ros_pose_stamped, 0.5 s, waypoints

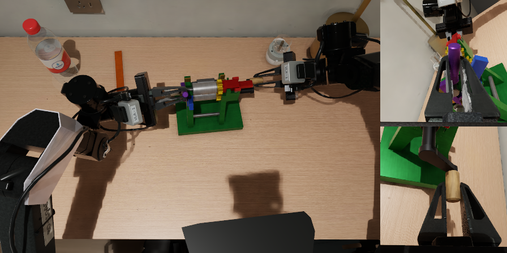R 429 -146 95, 23 86 -46, 90 -2 43, 15. L 376 42 168, 3 -99 10, -77 -9 -63, 11. Camera 100 56 683, 37 -4 -93, -12 -99 0
right_pose: {position: {x: 0.4294, y: -0.1462, z: 0.0954}, orientation: {x: -0.528, y: -0.670, z: -0.480, w: 0.206}}
right_gripper: {position: 0.0146}
left_pose: {position: {x: 0.3765, y: 0.0415, z: 0.1680}, orientation: {x: 0.297, y: -0.601, z: 0.676, w: 0.306}}
left_gripper: {position: 0.0114}

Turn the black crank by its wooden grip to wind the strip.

right_pose: {position: {x: 0.4292, y: -0.1464, z: 0.0955}, orientation: {x: -0.526, y: -0.671, z: -0.479, w: 0.210}}
right_gripper: {position: 0.0105}
left_pose: {position: {x: 0.3758, y: 0.0436, z: 0.1677}, orientation: {x: 0.293, y: -0.605, z: 0.675, w: 0.305}}
left_gripper: {position: 0.0288}
